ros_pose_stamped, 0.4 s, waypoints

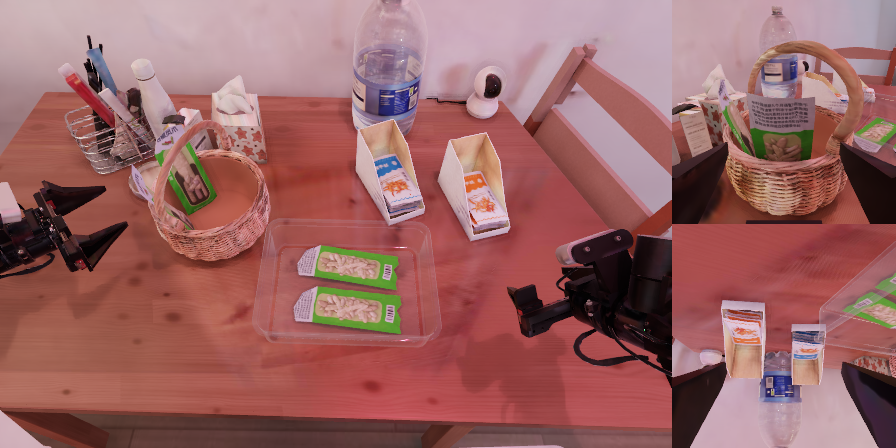R 259 -291 170, 67 20 -71, -31 95 -3, 87. L 410 345 165, 59 -80 -11, -80 -59 -1, 88. Camera -20 0 696, 59 -2 -80, -3 -100 0
right_pose: {position: {x: 0.2587, y: -0.2911, z: 0.1697}, orientation: {x: -0.148, y: 0.913, z: 0.046, w: 0.376}}
right_gripper: {position: 0.0875}
left_pose: {position: {x: 0.4104, y: 0.3448, z: 0.1652}, orientation: {x: 0.664, y: -0.339, z: 0.598, w: 0.296}}
left_gripper: {position: 0.0878}

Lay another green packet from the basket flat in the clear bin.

right_pose: {position: {x: 0.2526, y: -0.2945, z: 0.1684}, orientation: {x: -0.138, y: 0.914, z: 0.061, w: 0.376}}
right_gripper: {position: 0.0874}
left_pose: {position: {x: 0.4087, y: 0.3439, z: 0.1627}, orientation: {x: 0.664, y: -0.334, z: 0.595, w: 0.305}}
